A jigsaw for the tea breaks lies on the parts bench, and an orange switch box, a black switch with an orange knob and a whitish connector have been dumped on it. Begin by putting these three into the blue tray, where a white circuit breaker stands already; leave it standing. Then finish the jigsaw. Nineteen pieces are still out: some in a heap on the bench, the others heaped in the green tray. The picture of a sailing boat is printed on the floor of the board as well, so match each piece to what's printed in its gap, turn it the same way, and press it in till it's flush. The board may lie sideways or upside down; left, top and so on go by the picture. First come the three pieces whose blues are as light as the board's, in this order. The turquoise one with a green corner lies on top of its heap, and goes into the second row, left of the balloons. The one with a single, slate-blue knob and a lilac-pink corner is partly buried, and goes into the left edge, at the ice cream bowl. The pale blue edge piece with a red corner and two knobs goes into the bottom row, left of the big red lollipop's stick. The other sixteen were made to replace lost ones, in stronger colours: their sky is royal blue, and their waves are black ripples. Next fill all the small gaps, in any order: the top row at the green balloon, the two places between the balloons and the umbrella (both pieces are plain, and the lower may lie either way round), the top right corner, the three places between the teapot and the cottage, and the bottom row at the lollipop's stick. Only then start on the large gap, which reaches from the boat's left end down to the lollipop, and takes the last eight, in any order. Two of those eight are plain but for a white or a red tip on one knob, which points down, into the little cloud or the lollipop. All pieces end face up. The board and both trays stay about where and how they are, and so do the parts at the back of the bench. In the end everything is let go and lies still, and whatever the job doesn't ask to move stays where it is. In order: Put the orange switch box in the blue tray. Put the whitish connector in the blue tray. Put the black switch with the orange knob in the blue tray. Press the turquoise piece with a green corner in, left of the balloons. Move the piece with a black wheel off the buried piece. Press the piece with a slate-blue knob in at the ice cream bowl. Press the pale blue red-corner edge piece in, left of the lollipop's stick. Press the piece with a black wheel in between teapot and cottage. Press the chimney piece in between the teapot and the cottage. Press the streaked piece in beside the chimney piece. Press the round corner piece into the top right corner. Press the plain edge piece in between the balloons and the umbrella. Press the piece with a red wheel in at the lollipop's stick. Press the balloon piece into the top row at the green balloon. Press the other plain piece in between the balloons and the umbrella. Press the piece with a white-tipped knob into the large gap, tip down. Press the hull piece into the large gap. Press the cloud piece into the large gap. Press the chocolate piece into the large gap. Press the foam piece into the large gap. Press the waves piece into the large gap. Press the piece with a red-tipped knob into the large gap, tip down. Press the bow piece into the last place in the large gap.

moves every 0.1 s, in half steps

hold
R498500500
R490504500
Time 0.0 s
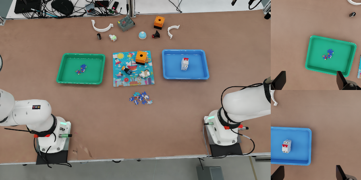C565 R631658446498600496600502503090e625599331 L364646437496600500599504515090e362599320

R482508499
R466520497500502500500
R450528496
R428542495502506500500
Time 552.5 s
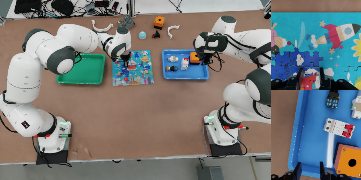C565 R601734407500600500482500598036e599602307 L472768424500600500493500600033e406631353

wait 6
L498496500
L498492500
L498490500
L498486500
L498486498
L498486498
L496488498500500500473
L496492498500500500473
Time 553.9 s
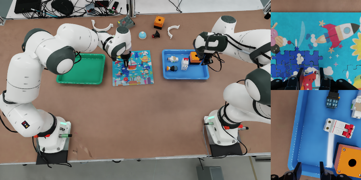C565 R601734407500600500482500598036e599602307 L472767424500600500493500600023e406631353

L496496498500500500474
L496498498500500500491
L496502498
L496504498
L496508498
L496510498
L496512498
L496512498
L496512498
L496512498
L496512498
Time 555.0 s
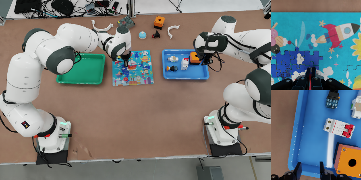C565 R601734407500600500482500598036e599602307 L472767424500600500492500600006e406631353

L496512498
L498510500
L498508500
L498508500
L498508500
L498508500
L498508500
L498508500
L498508500
L498508500
L498508500
L500506500
L500506500
L500508500500494500494
L500508500500488500514
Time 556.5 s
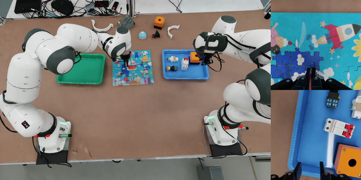C565 R601734407500600500482500598036e599602307 L472767423500600499491501600004e406631353

L500510500500502500500
L500510500502520500500
L500510498502514502491
L500510500502502502486
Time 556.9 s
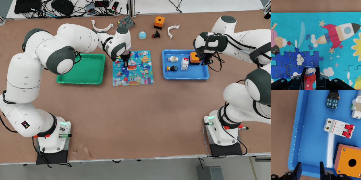C565 R601734407500600500482500598036e599602307 L472767424501600500493500600013e406631353

L498508500500498502486
L498506496
L500506496
L500506494
L500506496
L500506496
L500506496
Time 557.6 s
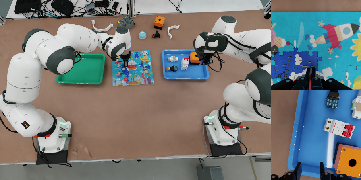C565 R601734407500600500482500598036e599602307 L472767424501600500493500600006e406631353

L500506496
L500506496
L500506496
L500506496
L500506496
L500506496
L500506496
L500506496
L498504498
L498502500
L498502502
L496502504
L496502506
L496502510
L496502510
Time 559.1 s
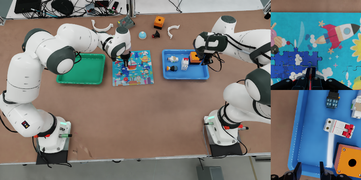C565 R601734407500600500482500598036e599602307 L472767424501600500492500600006e406631353

L496502510
L496502510
L496504510
L496504510
